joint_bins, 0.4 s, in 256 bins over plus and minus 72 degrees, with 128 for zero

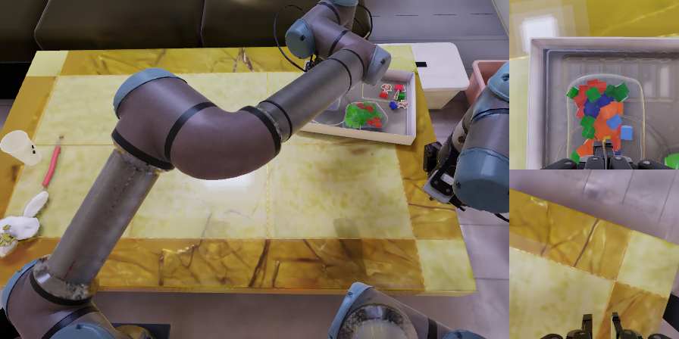R joints 62 -117 130 -103 -91 -136, 316 -325 201, -1 -1 -100, -95 -31 1, 19. L joints 49 -32 44 -104 -91 -211, 724 -163 55, 1 -2 -100, -18 -98 2, 3. Camera 1 -1 857, 49 5 -87, 2 -100 -4

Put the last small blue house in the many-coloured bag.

128 128 128 128 128 128 57 128 128 128 128 128 128 0
